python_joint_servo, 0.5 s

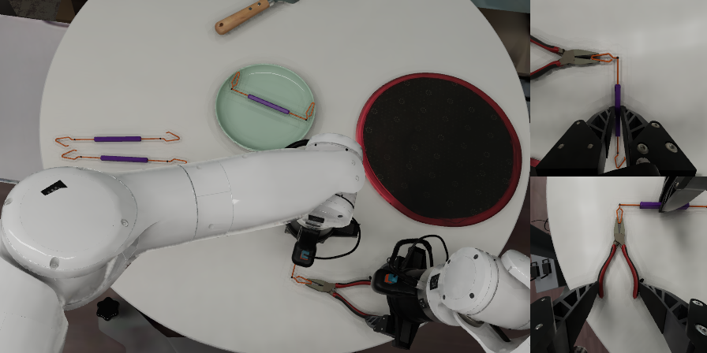R joints -103 -24 71 -118 2 38 51, 269 -215 14, 9 32 -94, 96 -28 0, 62. L joints 16 -95 19 -63 22 -31 -63, 380 -108 14, 0 1 -100, 28 96 1, 7. Camera 148 0 865, 36 -5 -93, -2 -100 5
right.servo_j([-1.801, -0.425, 1.240, -2.056, 0.028, 0.660, 0.897])
right.gripper.move(0.062)
left.servo_j([0.276, -1.661, 0.327, -1.092, 0.379, -0.542, -1.099])
left.gripper.move(0.007)

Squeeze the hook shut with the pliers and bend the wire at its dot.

right.servo_j([-1.806, -0.412, 1.257, -2.071, 0.040, 0.669, 0.901])
right.gripper.move(0.077)
left.servo_j([0.263, -1.653, 0.323, -1.099, 0.370, -0.546, -1.100])
left.gripper.move(0.000)
